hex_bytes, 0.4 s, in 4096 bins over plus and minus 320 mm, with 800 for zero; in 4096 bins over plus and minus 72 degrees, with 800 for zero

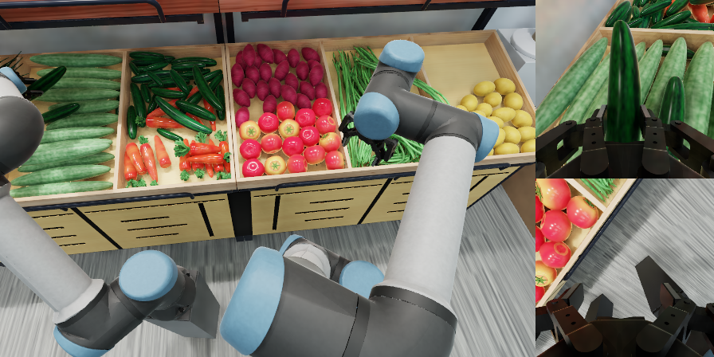R 258 645 481, 0 100 -4, 72 -2 -70, 85. L -763 731 797, 50 58 64, 49 41 -77, 34. Camera 1539, 2 85 53, 100 -2 0

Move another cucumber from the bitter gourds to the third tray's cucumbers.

800800800800800800004A02919A0E7017C5A75CC4
